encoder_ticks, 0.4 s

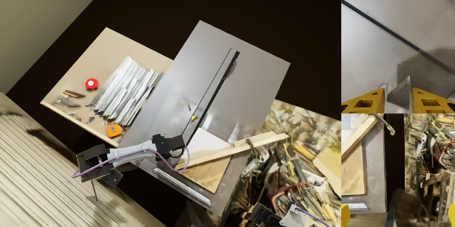R joints -12 77 97 -84 -5 -12, 273 -350 301, 44 0 -90, 3 -100 1, 93. L joints -39 105 68 -52 1 14, 252 102 38, 1 -3 -100, -80 -60 1, 21. Camera 225 40 1017, 21 14 -97, 55 -83 0
1914,2927,3151,1092,1987,1909,93,1604,3244,2827,1459,2057,2211,21

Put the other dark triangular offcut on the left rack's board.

1914,2927,3151,1092,1987,1909,93,1602,3231,2821,1481,2045,2205,19
